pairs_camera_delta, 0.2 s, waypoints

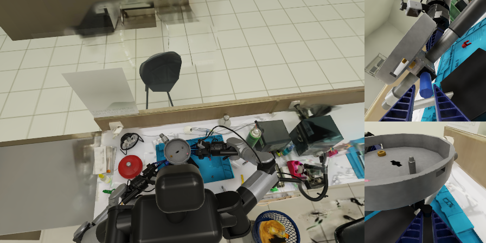R 30 175 1280, -95 5 31, 12 -86 50, 15. L -96 246 1225, 78 -55 30, 43 82 38, 30. Camera 1323, -2 -51 -86

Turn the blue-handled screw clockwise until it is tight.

R: position x=+0 y=+0 z=+0 rotation rx=+0.0 ry=+0.0 rz=+0.1 grip=-15 | L: position x=+2 y=+1 z=+0 rotation rx=-20.3 ry=+14.0 rz=-7.1 grip=-1
